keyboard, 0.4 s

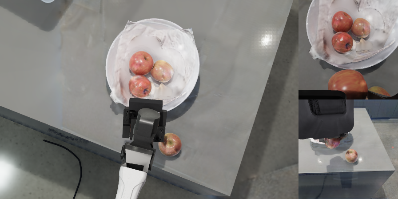R -18 1144 199, 2 77 63, 100 4 -8, 71. Camera 1301, 0 97 24, 100 0 0

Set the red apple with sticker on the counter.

> a7 f43 s12 k6 e3 x17
